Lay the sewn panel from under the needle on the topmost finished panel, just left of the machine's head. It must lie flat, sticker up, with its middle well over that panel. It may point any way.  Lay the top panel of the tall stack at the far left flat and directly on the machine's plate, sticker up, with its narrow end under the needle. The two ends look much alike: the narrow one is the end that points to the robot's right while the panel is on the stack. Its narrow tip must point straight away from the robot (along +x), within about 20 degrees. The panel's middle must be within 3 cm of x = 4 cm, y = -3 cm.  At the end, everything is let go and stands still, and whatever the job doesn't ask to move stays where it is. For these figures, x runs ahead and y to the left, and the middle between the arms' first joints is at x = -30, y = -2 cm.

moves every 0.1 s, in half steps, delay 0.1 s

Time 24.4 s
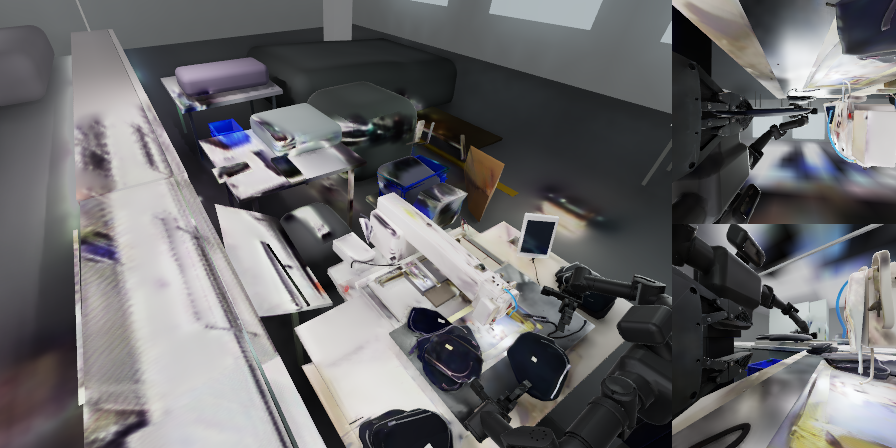C539 R762837478442500418500600500053e841791485 L693834414586500551500400501011e646768333

L508512564502540501490
L507512566502540501490
R486502481e497492505 L508510561502536501490
R471502461e499496502 L508510557502534501490
R470500454 L502506533502520501490
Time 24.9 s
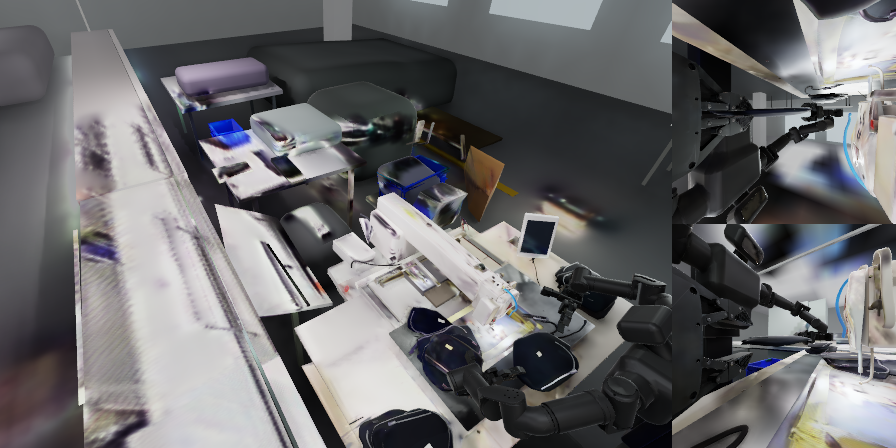C539 R759837475442500419500600500053e841790485 L695837429598499519499400500011e640777362

R475498459 L501502514499506502490
R479500463 L497504501
R487500477
R488498480
R485498478
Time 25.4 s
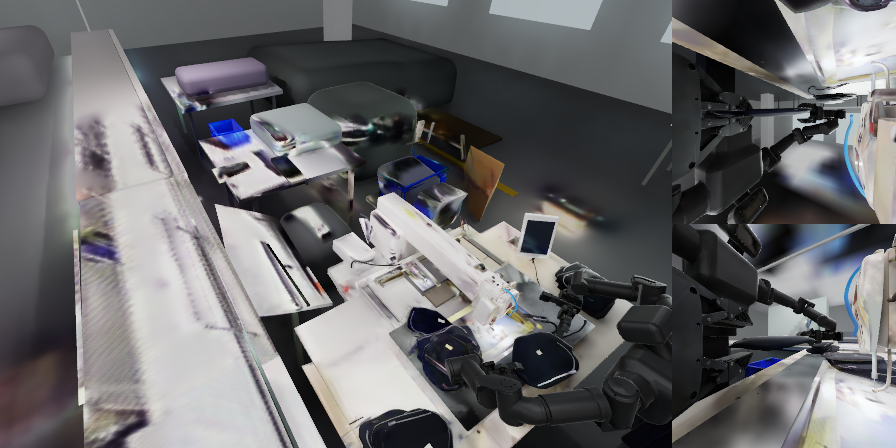C539 R755838468442501419501600501053e842791484 L696837432599500514500400500011e640778370

R485498478
R486498481
R486498481e493498505
R486498479e493496505
R490500481
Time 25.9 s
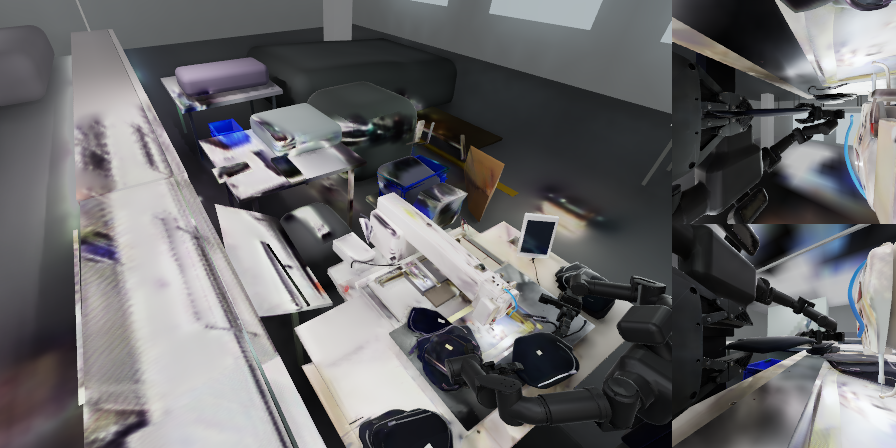C539 R752837464442500419500600500053e842791484 L696837432599500514500400500011e640778370

R494500490
R497500494
R497500496
R497498496
R499498497
